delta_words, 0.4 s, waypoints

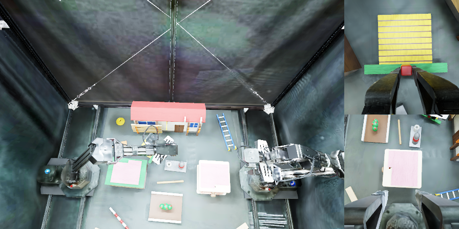R 308 896 206, -46 89 1, 1 -1 100, 37. L -63 1200 355, -43 87 25, 51 0 86, 16. Camera 1238, 2 90 43, 100 -2 0

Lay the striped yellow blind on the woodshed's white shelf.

R right 0 open 1 L right 24 up 80 near 24 tipaway 1 cw 4 tipleft 1 close 16
